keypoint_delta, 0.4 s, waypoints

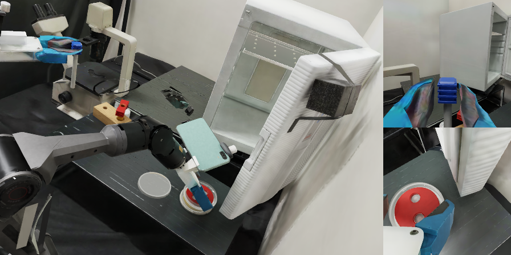R 204 588 569, 63 73 26, 38 0 -92, 90. L -213 386 810, 87 -11 48, 48 0 -88, 24. Camera 775, 17 56 81, 96 -29 0

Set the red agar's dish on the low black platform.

R492470502496499500500499512 L500500500497500504502500495
